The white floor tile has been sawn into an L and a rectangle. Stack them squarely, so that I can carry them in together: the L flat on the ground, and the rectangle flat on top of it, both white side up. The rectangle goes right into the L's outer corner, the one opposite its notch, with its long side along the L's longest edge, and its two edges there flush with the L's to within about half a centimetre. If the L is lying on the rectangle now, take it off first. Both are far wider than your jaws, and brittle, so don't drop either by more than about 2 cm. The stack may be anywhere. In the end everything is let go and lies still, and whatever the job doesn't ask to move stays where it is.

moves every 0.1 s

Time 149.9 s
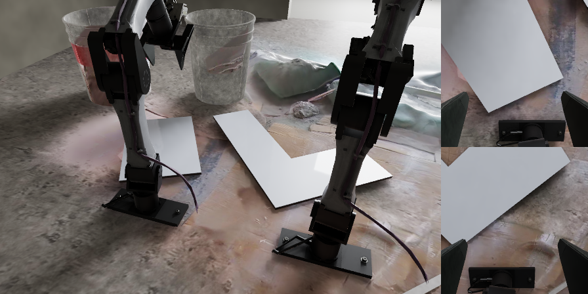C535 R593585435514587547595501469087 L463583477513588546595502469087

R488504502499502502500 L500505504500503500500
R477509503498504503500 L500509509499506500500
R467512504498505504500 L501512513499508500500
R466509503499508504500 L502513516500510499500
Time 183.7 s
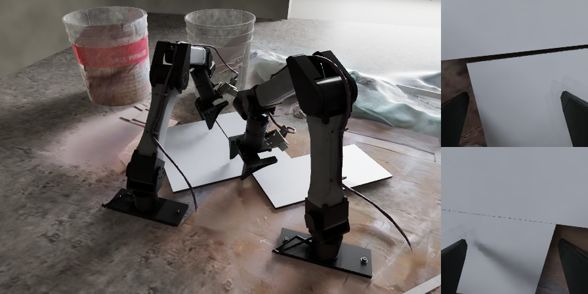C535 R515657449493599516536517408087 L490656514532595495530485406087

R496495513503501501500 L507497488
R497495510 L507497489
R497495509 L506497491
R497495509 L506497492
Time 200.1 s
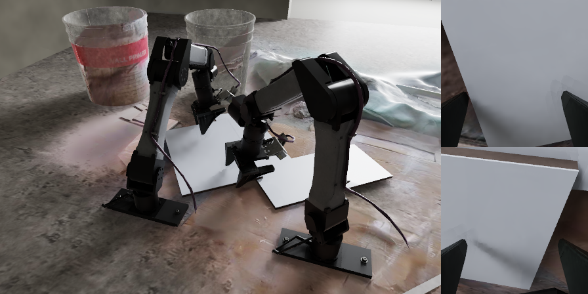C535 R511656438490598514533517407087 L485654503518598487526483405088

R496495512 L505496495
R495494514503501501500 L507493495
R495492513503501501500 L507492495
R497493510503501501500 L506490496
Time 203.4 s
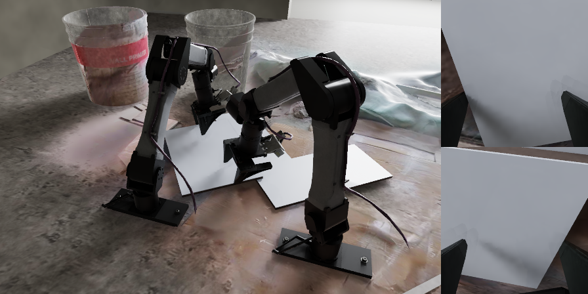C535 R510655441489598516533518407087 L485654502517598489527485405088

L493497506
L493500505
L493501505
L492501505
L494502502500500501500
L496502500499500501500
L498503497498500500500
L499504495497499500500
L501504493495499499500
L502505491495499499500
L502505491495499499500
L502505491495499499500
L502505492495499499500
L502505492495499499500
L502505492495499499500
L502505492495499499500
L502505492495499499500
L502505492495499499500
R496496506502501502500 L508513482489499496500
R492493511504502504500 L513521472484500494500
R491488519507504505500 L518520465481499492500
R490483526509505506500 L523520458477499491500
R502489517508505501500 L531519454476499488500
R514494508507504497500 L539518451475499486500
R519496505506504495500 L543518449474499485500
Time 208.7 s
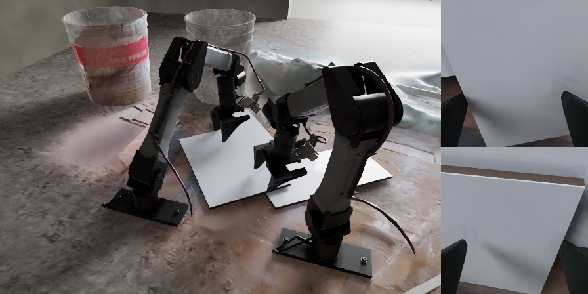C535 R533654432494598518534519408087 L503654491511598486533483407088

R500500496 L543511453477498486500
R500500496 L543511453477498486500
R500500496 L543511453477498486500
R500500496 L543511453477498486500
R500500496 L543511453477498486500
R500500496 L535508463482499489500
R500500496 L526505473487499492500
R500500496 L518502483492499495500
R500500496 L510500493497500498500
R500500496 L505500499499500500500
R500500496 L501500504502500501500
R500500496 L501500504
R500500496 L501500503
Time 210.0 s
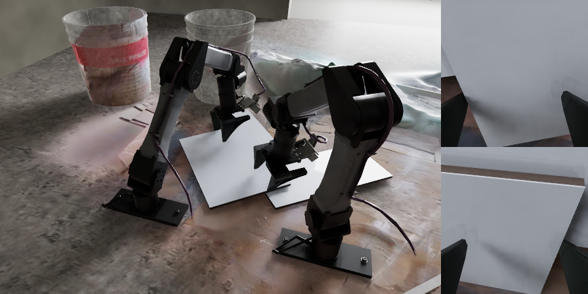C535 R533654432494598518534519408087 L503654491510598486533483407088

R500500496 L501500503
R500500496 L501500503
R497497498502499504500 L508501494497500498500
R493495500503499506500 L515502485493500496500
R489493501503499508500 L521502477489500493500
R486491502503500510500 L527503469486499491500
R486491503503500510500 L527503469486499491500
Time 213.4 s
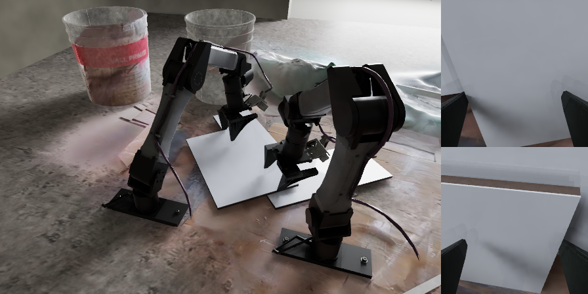C535 R541653432493598517532518407087 L511653491515598489531484406088

R511495503506498502500 L562504451479503482500
R504496504506497502500 L555504452479503482500
R508497501505497502500 L560506450478503482500
R507497501505498502500 L559506450478503482500
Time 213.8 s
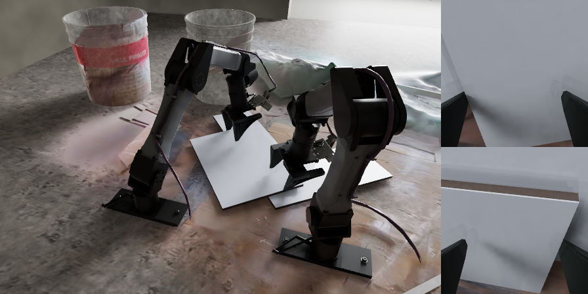C535 R545653432493598517532519407087 L514653491516598490531485406088

R505497501505498501500 L557506450478504482500
R509499498505497502500 L563507448478504481500
R508499499505497502500 L561507448478504482500
R505499499504497502500 L558507448478505482500
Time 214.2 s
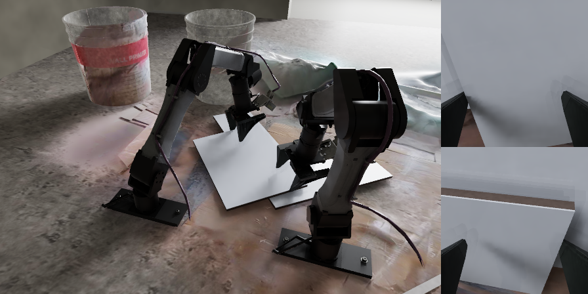C535 R549653432493598519531520407087 L517653491518598490531485406088

R497499499504496502500 L554506449478505482500
R505500497504497503500 L562506447478505481500
R505499498503497503500 L561506447478505481500
R502500498503496502500 L559506447478505481500
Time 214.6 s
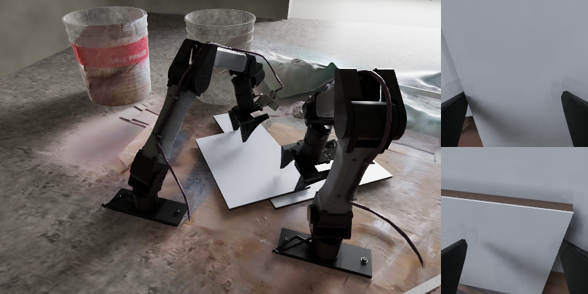C535 R553653432494598518532519407087 L521653490520598491530486406088

R495499499503496503500 L553505448477505482500
R501499498504496505500 L559504446478505482500
R500499498504496505500 L558504447478505482500
R497498498504496505500 L556504447478505483500
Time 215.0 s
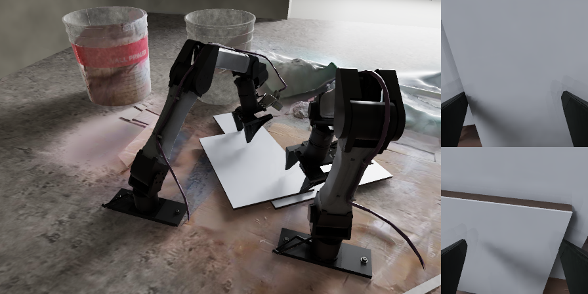C535 R556654431495598518532519407087 L524653489522597492529486405088

R501497500504495505500 L561503447478506481500
R499497501504496506500 L558503448478505482500
R496497502504495506500 L555503448478506482500
R500497503505495506500 L561502447479507481500
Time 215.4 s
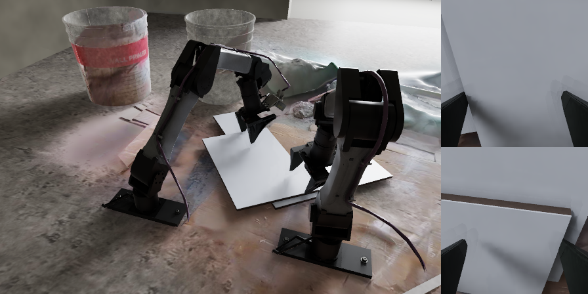C535 R560654430495598518532519407087 L527653489524597492529485405088

R497496504505495507500 L558502448479507482500
R495497504505495506500 L556503448479507482500
R489496505504494506500 L551503449479507483500
R496494515506495508500 L560501452481507480500
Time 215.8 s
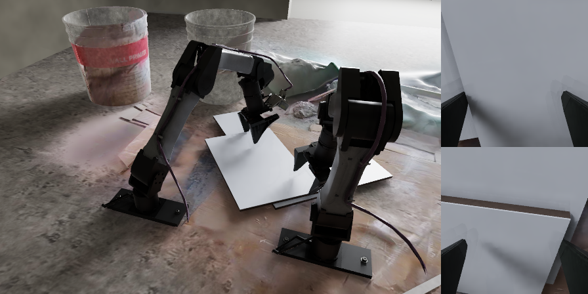C535 R562654430495598518532519407087 L530653488526596493528485405088

R496493515506495508500 L559501452481508480500
R494493515506495507500 L557501451480508481500
R501489524509494507500 L563500453482510478500
R499489524509495507500 L561500453482510479500
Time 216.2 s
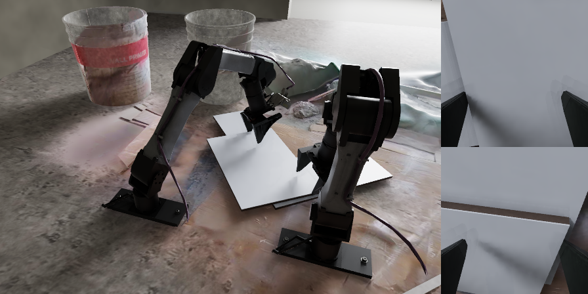C535 R565654430493599516531517407087 L534653489530595494528485405088

R497488523510495507500 L557501452481510481500
R501488523511494506500 L561500452482511480500
R500488523511494507500 L559500452482511480500
R496488523510494506500 L556501452482511481500
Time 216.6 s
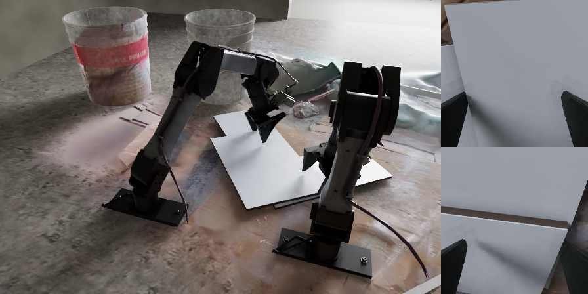C535 R569655431493599516531517407087 L538653490535594496527486405088

R501488524510494507500 L560500453482512480500
R498488523510495507500 L558500452482511481500
R496488523511495507500 L556500451482512481500
R498488523511494507500 L559499452483512480500
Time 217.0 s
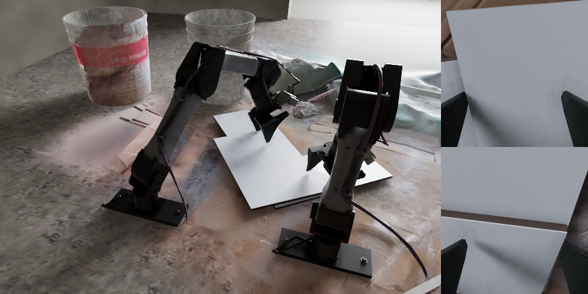C535 R572655432493599515531517407087 L541653490538592497526486405088

R496488523511494507500 L556500452483512481500
R501488523511494507500 L560500452484513480500
R496488522511494507500 L554500451483513482500
R497488523511494507500 L554500451483513482500
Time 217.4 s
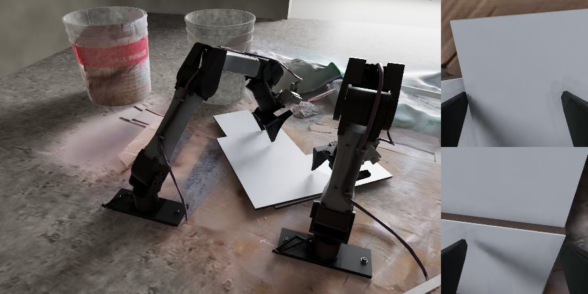C535 R576655432493599516531517407087 L546652491543590499525486404088

R498489523511494507500 L555500452484513482500
R500489523511494507500 L556500452484514482500
R499489523511494507500 L555500452484514482500
R496489522511494507500 L554500452484514483500
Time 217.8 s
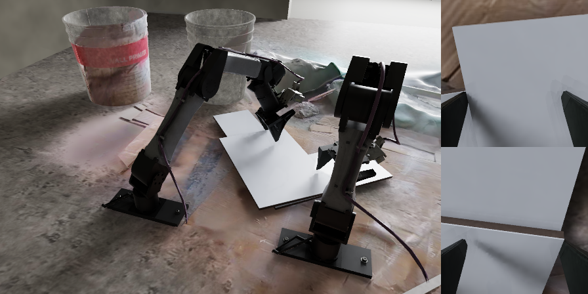C535 R580655433493598516531517407087 L549652492547588500525487404088

R494490522510494507500 L552500451484514483500
R494490522510494508500 L551500451485514484500
R494490522511494508500 L551501451485515484500
R494490522511494507500 L550501451485515484500
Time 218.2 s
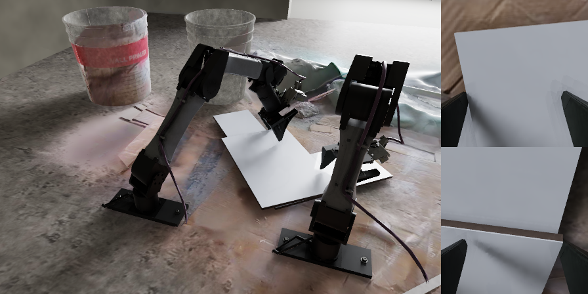C535 R583655434493599516531517407087 L552652493550587501524487404088

R491490521511494507500 L547501451485515485500
R489490521511494507500 L545501451485515486500
R487490521511494508500 L543501450484515487500
R486490521510494508500 L543501450484515487500
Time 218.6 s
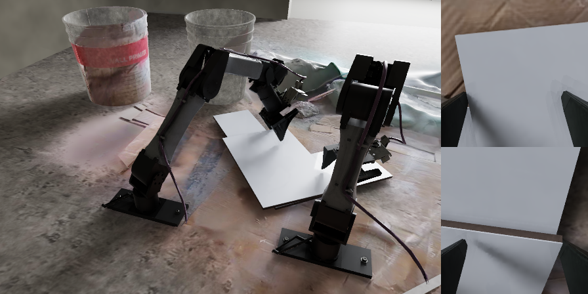C535 R584655434493599516532517407087 L553652493551586501524487404088

R486490521510494508500 L543501450484515487500
R486490521511495508500 L542501450484515487500
R486489521511495507500 L542501450484515487500
R486489520511495507500 L542501450484515487500
R490491513509496506500 L534500463487512489500
R493492505507497505500 L525500476490510492500
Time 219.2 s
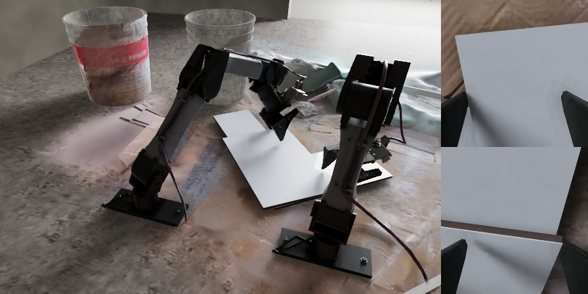C535 R584655434493598516531517407087 L553652493551586501524487404088

R496493499505497504500 L518499486492508493500
R497495491503497503500 L510499498495505495500
R497497483500497502500 L502498510498503497500
R495501477498497501500 L496498520501500498500
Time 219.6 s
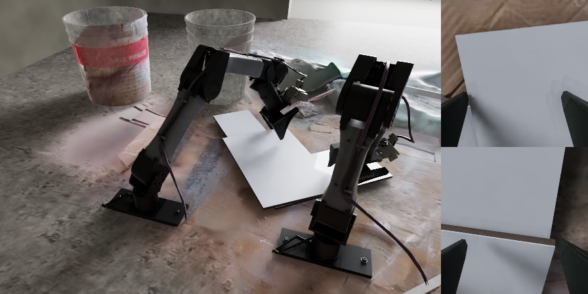C535 R589653434496598520529520406087 L553650493551586499523485404088

R482492477497496503500 L491492517500500502500
R468483477496496504500 L485488512499500507500
R455481478497495505500 L480489511500500509500
R448484482499496505500 L476495512502500510500
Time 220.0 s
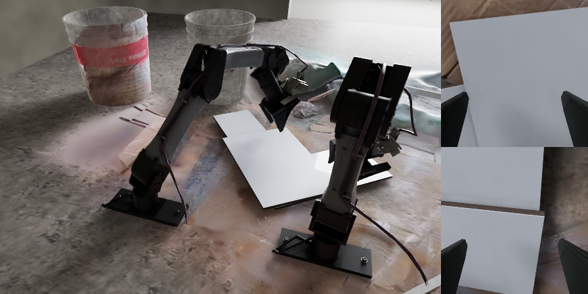C535 R585645430499598520530519407087 L551642490547588493522481404088

R456494484498497506500 L478507514502500509500
R452502479496498507500 L474506514503500509500
R447507475494498508500 L469504512503499510500
R439507473494498508500 L462503509502499512500
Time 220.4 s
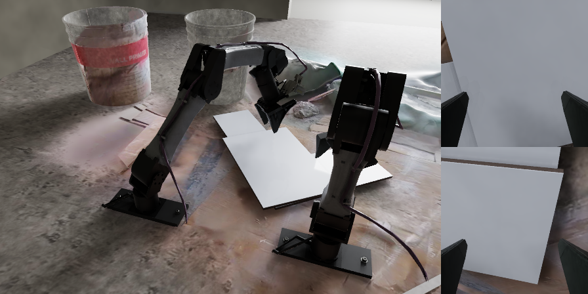C535 R576641429499598522531521407087 L546642487540591490523480405088

R440507473494499507500 L459501507502499513500
R455510475493500506500 L467499510504500509500
R460513474493500506500 L470499511504500508500
R462516474492500505500 L469501509503500508500
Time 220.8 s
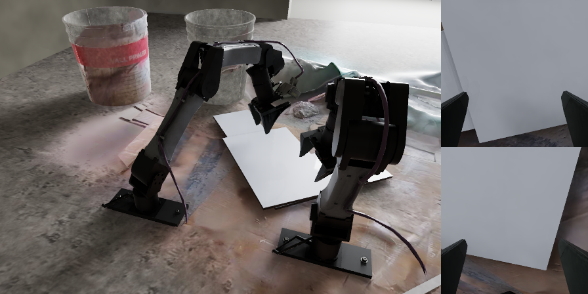C535 R563639427498597524531523408087 L538642484531594488525480405088

R460516473492499505500 L468503508503500509500
R470515474492499505500 L474503511503500507500
R475517474492500505500 L477503512504500506500
R477519474492499504500 L478504512503500506500
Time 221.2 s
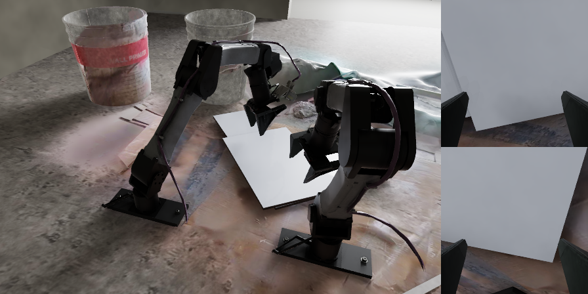C535 R556639426497597524529524407087 L534642483525596487526481405088

R476520474491498504500 L477505511503499506500
R479519475492497504500 L478505512503499505500
R481519476493497503500 L479505512503500505500
R482518476493497503500 L481503512503500505500
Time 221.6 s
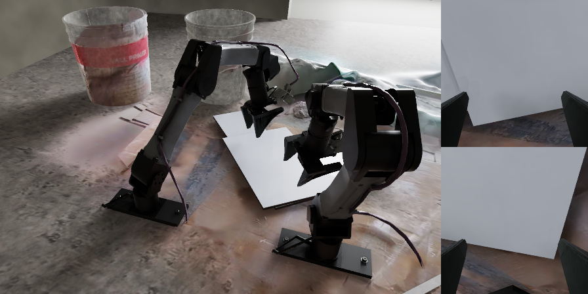C535 R552641425497597523529523407087 L531644482522597486527480406088

R482518477493497503500 L481503512503500504500
R483518477492497503500 L481504512503500504500
R486518477492497503500 L482503512503500504500
R489517477492496503500 L484502513504500503500
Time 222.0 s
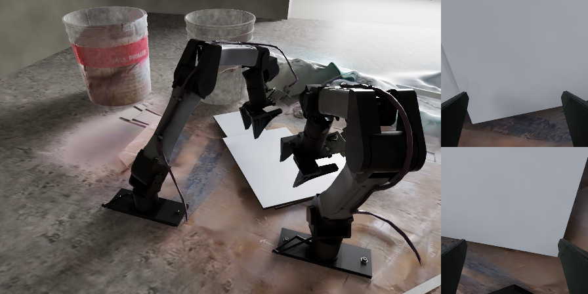C535 R549641425496597524528524407087 L529644481520597485527480406088

R490517477492496502500 L486501514504500503500
R490516477492495502500 L486501513504500503500
R491516477492496502500 L487501514504500502500
R492516477492496502500 L488501514504500502500
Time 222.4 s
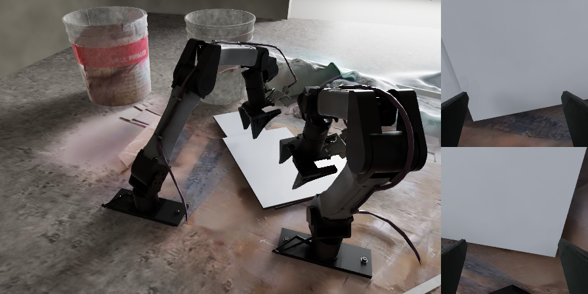C535 R549643423497598522528522407087 L528645482519597486527481406088

R493513481494496502500 L490500512503500502500
R494507487496497503500 L494500508
R495503492498498503500 L498500504
R496501496 L500500502
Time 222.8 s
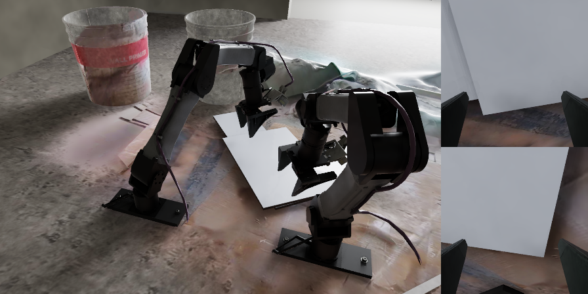C535 R548645420495598518529519406087 L526645484517598488527484405088

R498500497
R499500498
hold
hold
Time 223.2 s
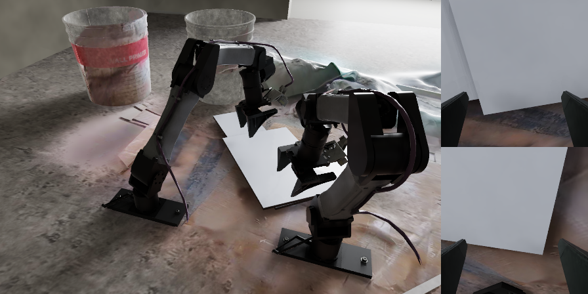C535 R547645419494598518530519406087 L526645484517598488527484405088

hold
R501507500 L501506501
R501512500 L502511501
R500514501 L501515500
